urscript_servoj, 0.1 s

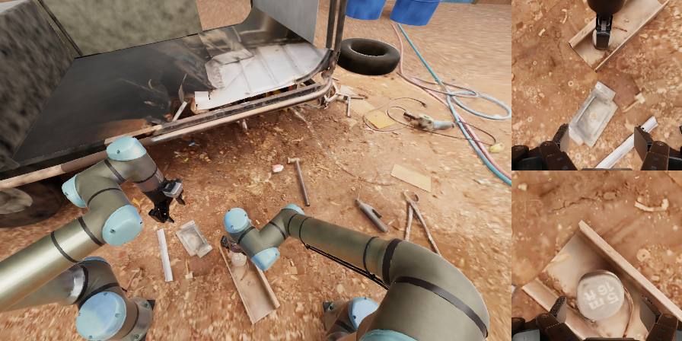R joints 134 -85 123 -129 -90 -116, 228 9 79, 0 0 -100, -33 -94 0, 80. L joints 45 -116 116 -96 -99 -119, 301 231 292, -5 -18 -98, -97 26 0, 71. Camera -60 -39 972, 64 -2 -77, 1 -100 3
servoj([2.3387, -1.4773, 2.1402, -2.2458, -1.5719, -2.0205]) # right
rq_move(22) # right
servoj([0.7889, -2.0212, 2.0219, -1.6801, -1.7303, -2.0852]) # left
rq_move(49) # left

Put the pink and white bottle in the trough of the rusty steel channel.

servoj([2.3062, -1.4459, 2.0942, -2.2313, -1.5720, -2.0110]) # right
rq_move(24) # right
rq_move(50) # left
